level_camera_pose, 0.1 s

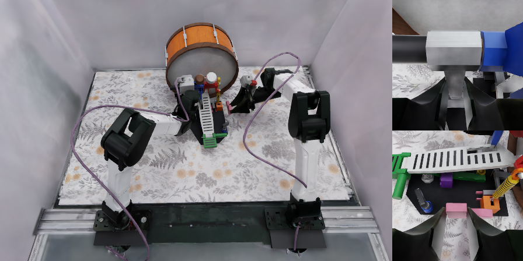R 137 757 561, -96 26 -10, -11 -2 99, 27. L -64 765 622, -12 29 95, 99 1 12, 19. Camera 853, -2 86 51, 100 2 0
R534689390404526490489498599027 L484691406488529595599501512019

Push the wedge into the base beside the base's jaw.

R534689390404526490489498599000 L479691410481525595598501519000
